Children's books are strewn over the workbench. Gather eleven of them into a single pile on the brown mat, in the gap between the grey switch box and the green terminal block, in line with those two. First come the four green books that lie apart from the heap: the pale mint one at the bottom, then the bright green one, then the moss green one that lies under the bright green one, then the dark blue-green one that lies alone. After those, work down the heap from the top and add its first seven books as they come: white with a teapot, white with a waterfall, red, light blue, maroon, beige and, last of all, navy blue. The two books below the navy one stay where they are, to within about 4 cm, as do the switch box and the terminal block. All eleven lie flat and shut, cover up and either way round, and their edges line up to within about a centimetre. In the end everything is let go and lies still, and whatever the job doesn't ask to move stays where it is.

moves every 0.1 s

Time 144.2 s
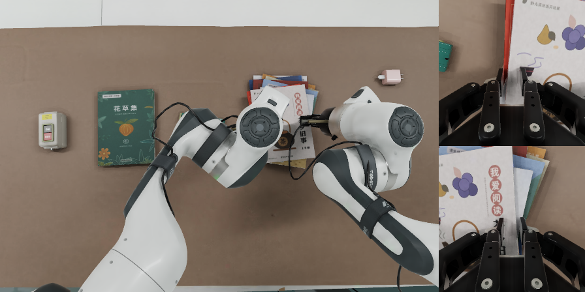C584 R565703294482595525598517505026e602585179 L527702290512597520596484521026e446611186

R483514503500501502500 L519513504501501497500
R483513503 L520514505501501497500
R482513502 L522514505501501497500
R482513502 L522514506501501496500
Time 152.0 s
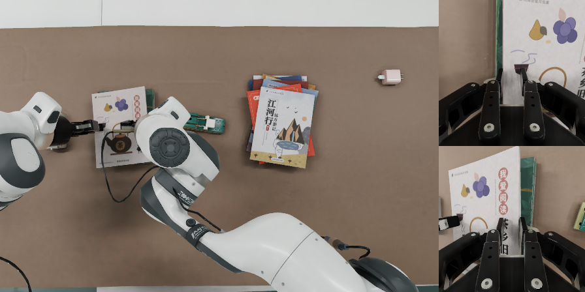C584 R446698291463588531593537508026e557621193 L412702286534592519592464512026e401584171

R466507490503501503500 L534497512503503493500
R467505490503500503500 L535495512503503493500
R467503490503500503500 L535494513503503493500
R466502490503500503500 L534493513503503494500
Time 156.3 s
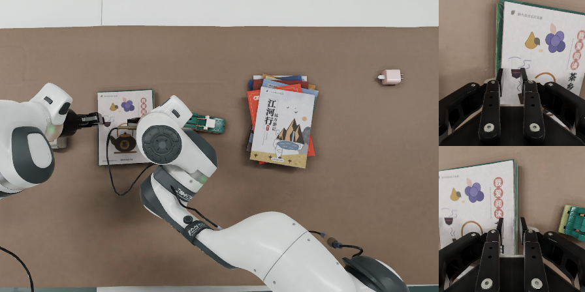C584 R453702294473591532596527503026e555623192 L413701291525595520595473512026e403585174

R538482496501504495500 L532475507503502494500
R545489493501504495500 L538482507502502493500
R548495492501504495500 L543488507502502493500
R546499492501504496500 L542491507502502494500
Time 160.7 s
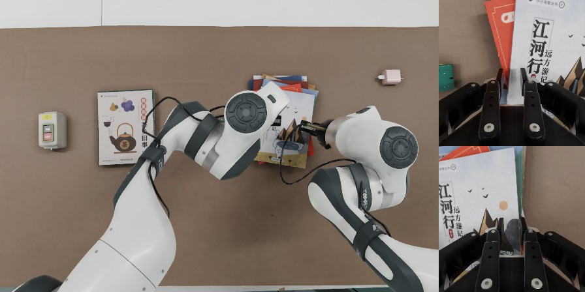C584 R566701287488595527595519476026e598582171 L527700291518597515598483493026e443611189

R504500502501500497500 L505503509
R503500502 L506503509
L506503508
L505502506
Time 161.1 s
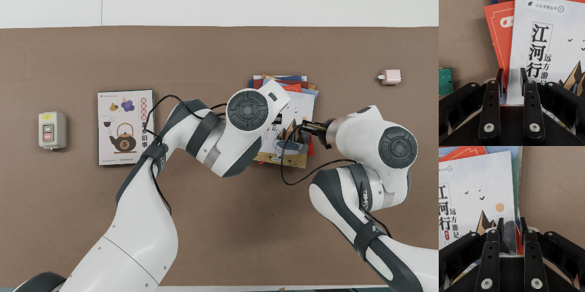C584 R567701287491596528596516477026e598582171 L528701293518597516598483493026e444613190

L503501504
hold
hold
L498498499
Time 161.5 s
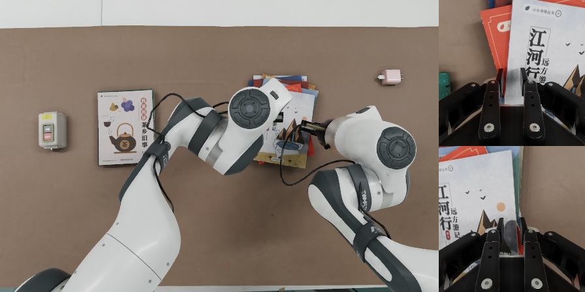C584 R567701287491596528596516476026e598582171 L529701294518597516598483493026e444615191

L498498498
L498499498
L498499498
L498499498
L498499498
L498499497
L498499497
L498499498
L498499497
L498499497
L499499498
L499499498
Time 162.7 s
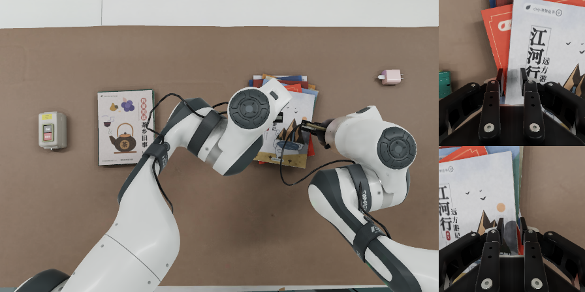C584 R567701287491595528596516476026e598582171 L528701294518597516598483493026e444614191

hold
hold
hold
hold
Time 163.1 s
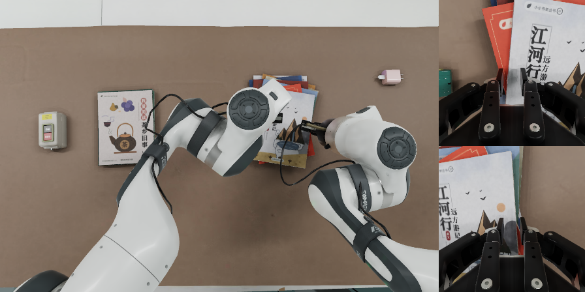C584 R567701287491595528596516476026e598582171 L528701293518597516598483493026e444614190

hold
R500502500 L502502501
R501504500 L503504501
R501505500 L503505500
R501506499 L504506500
R501507499 L504507501
R501507499 L504508502
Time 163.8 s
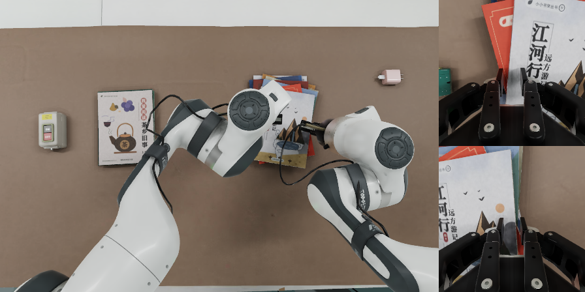C584 R567703288491595528596516476026e597582172 L528702293517597515598483493026e444614190

R501506499 L504508503
R501506499 L504508504
R501505498 L505509504
R501506498 L505509505
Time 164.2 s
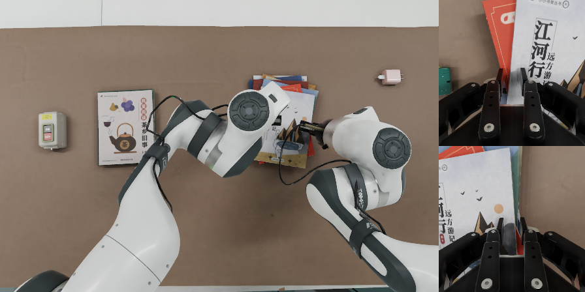C584 R567704288491595528596516476026e597583173 L528703292517597515598484493026e444614190

R501506498 L506510505
R501508498 L506510506
R499509498 L508510506
R497509498500500501500 L510510505
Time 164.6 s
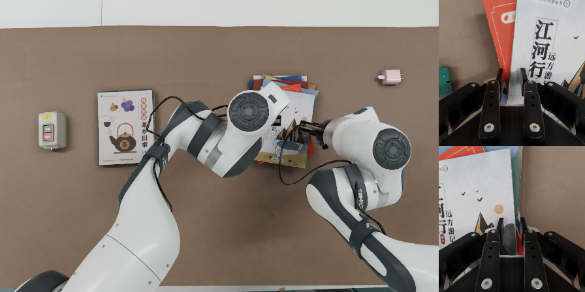C584 R567704288491595529596516476026e597583173 L528703292517597515598484493026e444614190

R495510498 L512511505
R493511498 L514511504
R491512498 L516512504
R489513498499499501500 L518512504502500497500
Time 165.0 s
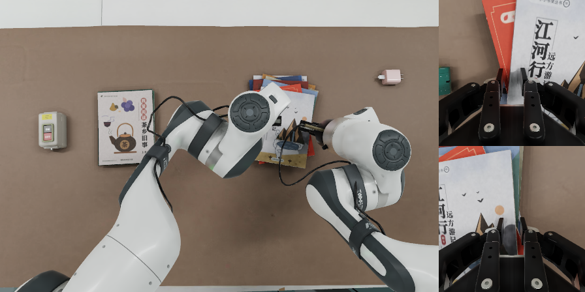C584 R567704288491595530596517477026e597583173 L528703292517597515599484493026e444614190

R487512498 L520512504501500497500
R485512498499499502500 L522512503501500497500
R484512498 L524512503501500496500
R483512498 L526512503501500496500
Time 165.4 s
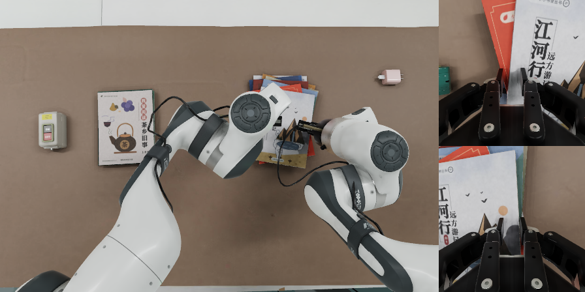C584 R566704289490595531596517477026e597583173 L528703292516597515599484493026e444614190

R483512498 L528512503501500496500
R482512498498500502500 L530512502501500495500
R482512498498500502500 L530512502501500495500
R482512498498500502500 L530512502501501495500
R482512498498500502500 L530512502501501495500
R482512498498500502500 L530512502501501495500
R482512498498500502500 L530512502501501495500
R482512498498500502500 L530512502501501495500
R482512498498500502500 L530512502501501495500
R482512498498500502500 L530512502501501495500
R488510497498500502500 L524510503501501495500
R494508496498500502500 L518507504501501495500
R500505495498500502500 L512505505501501495500
R506502494498500502500 L506502506501501495500
R506499494 L506499506501501495500
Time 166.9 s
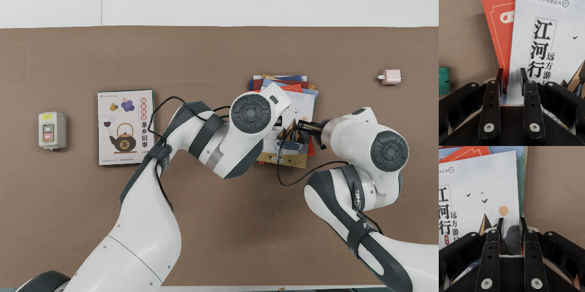C584 R566704289490594531596518477026e597583173 L528703292517597515599484493026e444614190

R505496494 L506497506501501496500
R504492493 L505493504500501496500
R502487493 L505490504500501497500
R502485492 L504488504
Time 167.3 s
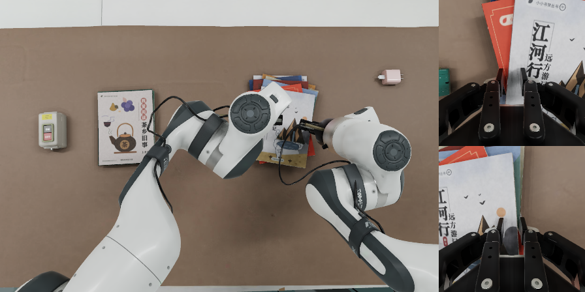C584 R567704289490594531595518476026e597583173 L528702293517597517598483493026e444613190

R501482492498499500500 L504488503
R501485492497498500500 L503492503499500499500
R501488491497499499500 L502497502
R501492492497499499500 L502500502
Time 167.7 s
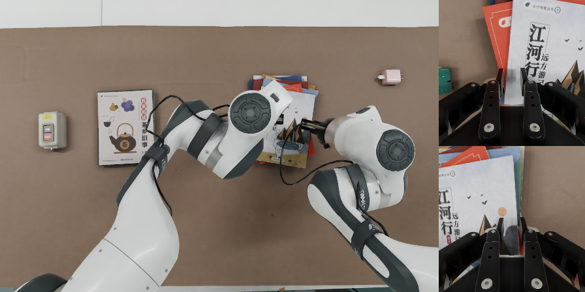C584 R567702289490595531595518476026e597583172 L528700293518597517598483493026e444612190

R502494492497499499500 L502502503
R502495493 L502503503
R501496493 L502504503
R501496494 L502504503
R501496494 L502505503
R501497494 L502505503
R501496494 L502505503
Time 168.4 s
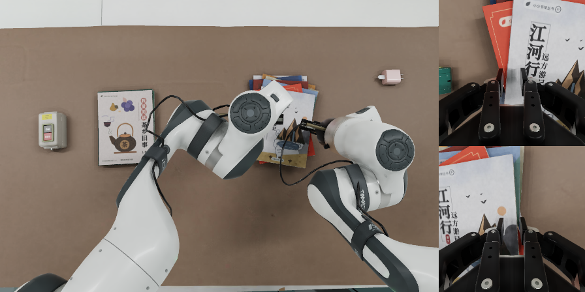C584 R567702289490595531596518476026e597583172 L528700293518597517598483493026e444612190

R501496494 L502504503
R501496495 L502504503
R501495496 L503504503
R501495497 L503504503
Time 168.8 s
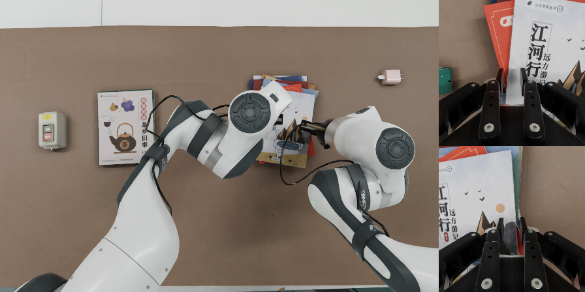C584 R567702288491595529596517476026e598582172 L528701293517597517598484493026e444613190

R501496498 L503502503
R501498499 L504500503
L504499502
L503498501
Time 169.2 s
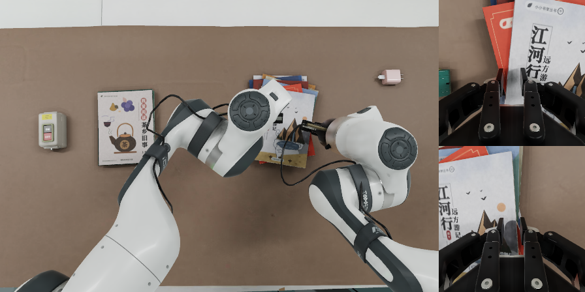C584 R567701287490595529596517476026e598582171 L529701294518597516598483494026e444614190

R501502499 L502499500
R501502499
R501502499
R501502499
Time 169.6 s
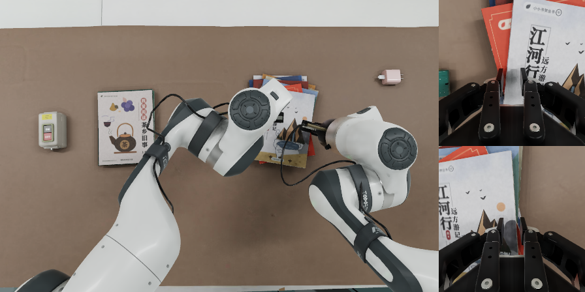C584 R567701287491595528596517476026e598582171 L529701294518597516598482494026e444614190

hold
hold
hold
hold
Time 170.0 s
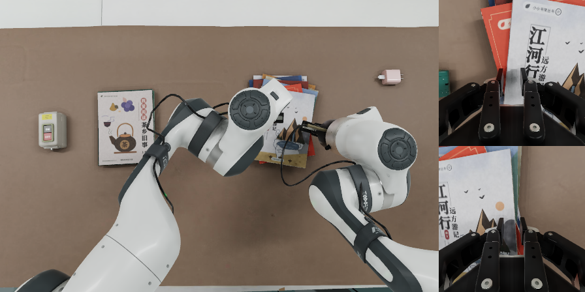C584 R567701287491595528596516476026e598582171 L529701294518597516598483493026e444614191

hold
R500501502 L500502499500501501500
R500502502 L500503500
R500504502 L500504500
R500506502 L501505501
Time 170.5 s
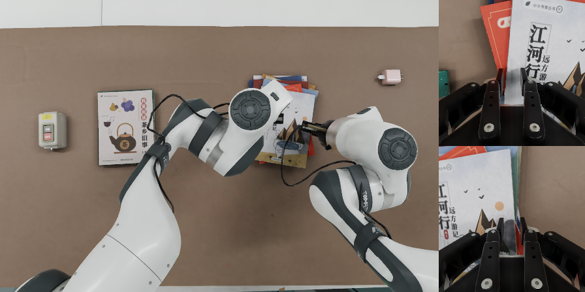C584 R567702287491596528596516476026e598582171 L529702293518597516598483493026e444614191

R500507502 L501505501
R499508503 L501505502
R499508504 L501505502
R499509504 L501505503
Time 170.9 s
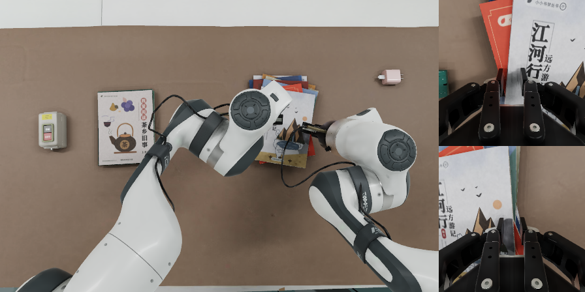C584 R568702286491596528596516477026e598582171 L529703293518597515598483493026e445615191

R499510505 L501505503
R499511505 L502506503
R498511506 L502507503
R498512506 L502509503
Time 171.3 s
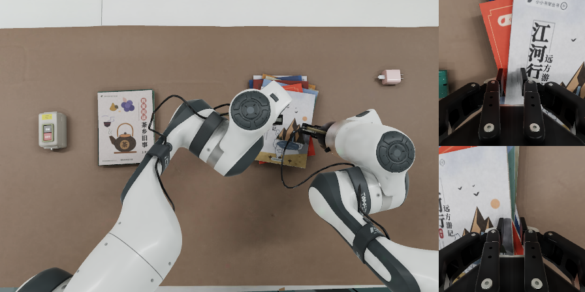C584 R568704286491596528596516477026e598582171 L529704293518597515598483493026e445615191

R496511507 L504509503
R494511507 L506509502
R492512507501500501500 L508510502
R490512508 L510510502502500499500
R488513508 L512511501
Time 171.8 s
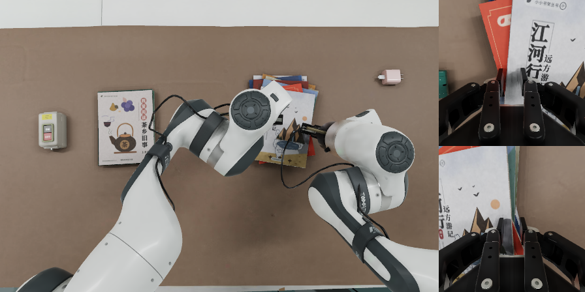C584 R568704286491595529596516477026e598582171 L529704293518597515598483493026e445615191

R486514508 L514511501
R484514508501500502500 L515511500502500498500
R482514507 L517511500
R482514507 L517512499
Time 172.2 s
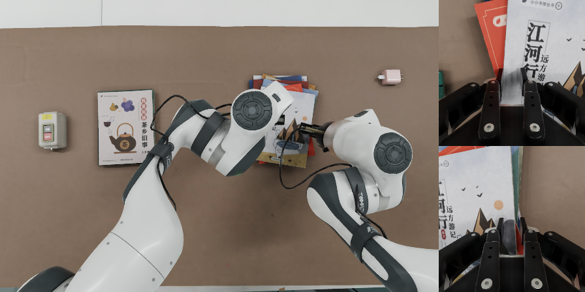C584 R567704287490595530596517477026e597582172 L530703293518597515598483492026e445616191

R481514507 L517512499
R480514506 L519512499501500498500
R480514507500501503500 L521512498
R481514507 L520512498
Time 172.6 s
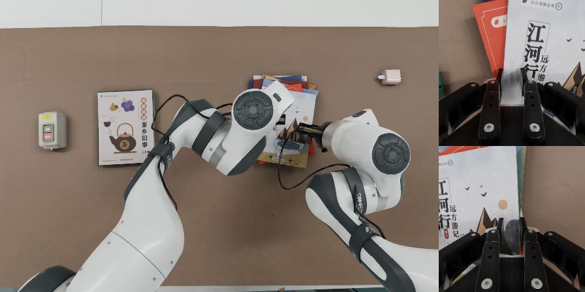C584 R566704287490595530596517478026e597582172 L531703293519597515598483492026e445616191

R481514507 L519512498
R481513506 L518512498
R481513506 L518512498
R481513506 L518512498
R481513506 L518512498
R481513506 L518512498
R481513506 L518512498
R478510506500500504500 L521509496501500496500
R475507506500500505500 L524506494501500494500
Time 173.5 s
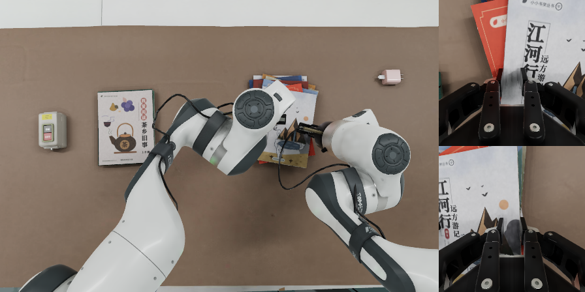C584 R566704287490595530596517478026e597582172 L531703293518597515598483492026e445617192

R472501506501499507500 L527501492501501491500
R469496506502498509500 L530495490501502488500
R466488505503498511500 L533488488501502484500
R462481504503497512500 L535481485501502482500
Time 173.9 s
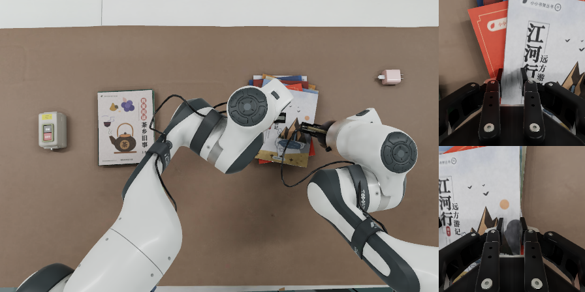C584 R567704287486594530596521479026e598582172 L532703294524596514597477491026e444616192

R461474503504497513500 L533475482500502482500
R459469501504497513500 L530470480500502483500
R459467500503497513500 L530468478500502484500
R459469498503497512500 L530467477500502485500
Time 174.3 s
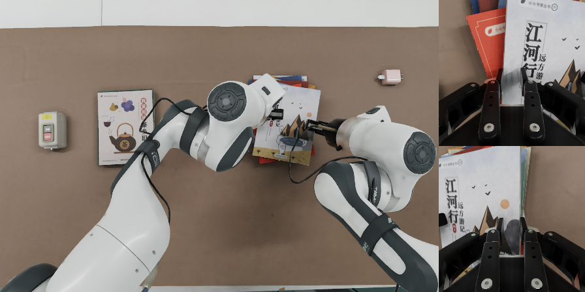C584 R567698289478592532594528482026e599581170 L532699295534593513594467489026e440614193

R459475496501498511500 L530472477500502487500
R459480495500498509500 L530476477500501489500
R459485495499498508500 L530481478500501491500
R459489495499498507500 L530484479501500492500
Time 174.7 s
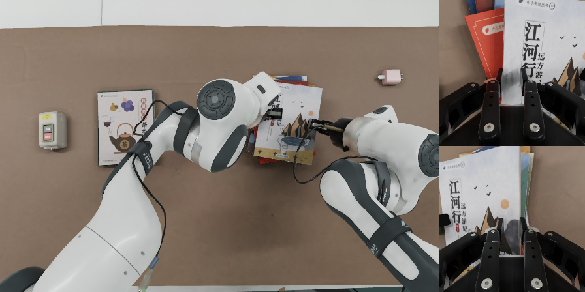C584 R567695289475591534593531483026e600580168 L532696295538592513592463489026e438611193

R459491496499498507500 L530485479501500493500
R459491496499498507500 L530486479501501493500
R459491496499499507500 L530486480501501493500
R459491496499499507500 L530485480501501493500
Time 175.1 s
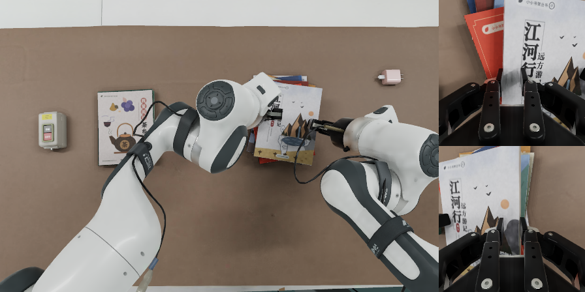C584 R567695289475591534593532484026e600580167 L532696295539591513592463488026e438611192

R459491496499499507500 L530485480500500493500
R459491496499499506500 L530485480500500493500
R456491497499498506500 L527485480500500493500
R452491497499498506500 L524485481501500493500
R444491497500498506500 L515485481501499493500
R436490498500498506500 L507485482501499494500
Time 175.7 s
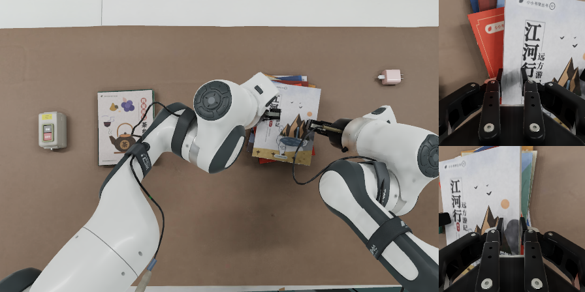C584 R565695288474591533593532485026e600580167 L530696294539591513592463489026e437610192

R425490499500497506500 L496485482501498494500
R416490501501498506500 L487484482501498494500
R425492502501499505500 L495484481501498494500
R422494504501499505500 L492484481501498494500
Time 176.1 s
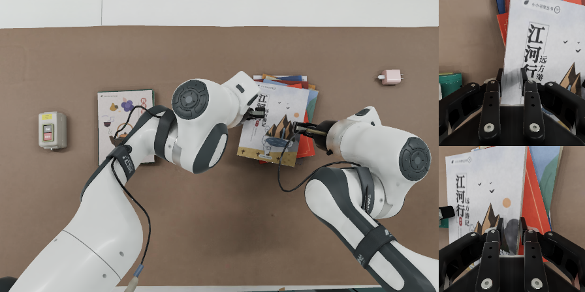C584 R555693287473590533594533488026e598580167 L520696295539591513592462491026e432605191

R420497506500498505500 L489485480501498494500
R423498507500499505500 L492485481502498494500
R418500509501499505500 L486485482502498495500
R429501509500499505500 L498485481502498495500
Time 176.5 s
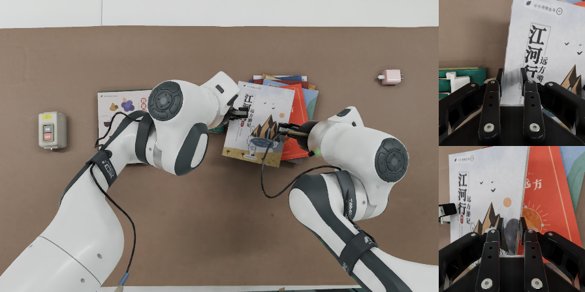C584 R545692286472590533594533490026e596581168 L511696295539591513592462492026e428601189

R426501509501499505500 L494485481502498495500
R425501509501499505500 L493485482502498495500
R418501509501499505500 L486485483501498495500
R426501508501499506500 L495485482501498496500
